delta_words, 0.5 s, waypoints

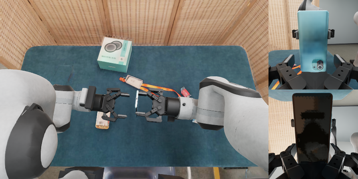R 20 655 198, -99 0 11, -11 0 -99, 72. L -30 702 201, 99 0 -11, -11 0 -99, 85. Camera 908, 0 93 37, 100 0 0

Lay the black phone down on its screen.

R up 1 near 1 tipaway 0 close 40 L right 40 near 3
